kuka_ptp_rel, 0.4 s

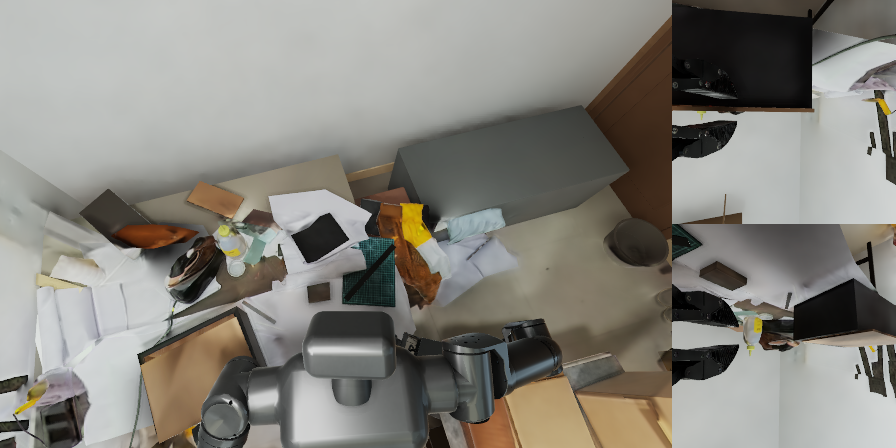R joints -24 -61 107 -113 64 21 -35, 166 -26 206, 42 89 -17, 7 15 99, 22. L joints 54 19 -11 -54 146 6 -95, -103 472 158, 82 57 0, 0 0 100, 29. Camera 28 21 1394, 41 -2 -91, -6 -100 -1

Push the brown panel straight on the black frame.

R: GRIP(21.9)
L: PTP_REL {A1 -1.72, A2 2.23, A3 -4.39, A4 4.28, A5 -6.91, A6 0.08, A7 -4.04}
L: GRIP(0.0)
